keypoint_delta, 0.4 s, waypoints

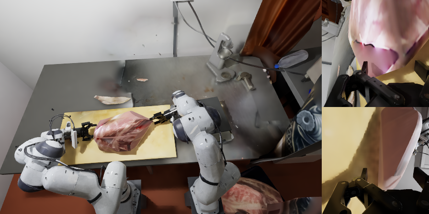R -96 1159 558, -91 34 -25, -33 -94 -9, 87. L -518 1181 502, 85 42 33, -16 78 -60, 88. Camera 1253, -2 86 51, 100 3 0

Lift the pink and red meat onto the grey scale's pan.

R479502496500499499500499500 L508500503501500502500499502
